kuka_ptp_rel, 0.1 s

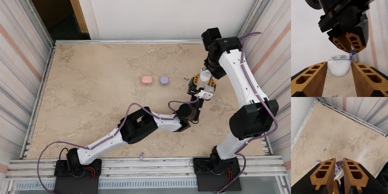R joints 11 96 99 -80 23 69, 348 -303 242, 29 -34 -89, -86 -50 -9, 15. L joints -69 156 111 78 -43 33, 337 -254 211, 85 -33 40, -29 -94 -16, 49. Camera -177 17 950, 49 -1 -87, -2 -100 1

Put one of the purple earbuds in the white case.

R: PTP_REL {A1 0.04, A2 -0.05, A3 -0.68, A4 0.48, A5 0.00, A6 0.15}
R: GRIP(11.5)
L: PTP_REL {A1 -0.01, A2 0.23, A3 0.06, A4 0.00, A5 0.03, A6 0.10}
L: GRIP(6.3)
